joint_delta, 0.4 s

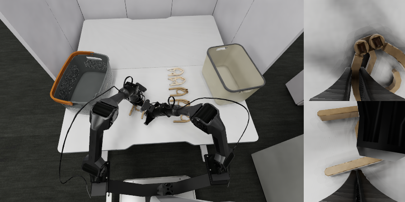R joints 43 124 -66 67 10 -77, 322 55 15, 28 51 -82, 86 -52 -2, 0. L joints -25 126 -86 2 48 13, 402 120 22, 11 -1 -99, -67 -74 -7, 10. Camera -117 46 993, 48 -3 -88, -6 -100 0

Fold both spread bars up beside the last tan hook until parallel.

R510509478439493573500 L507513479508509460490
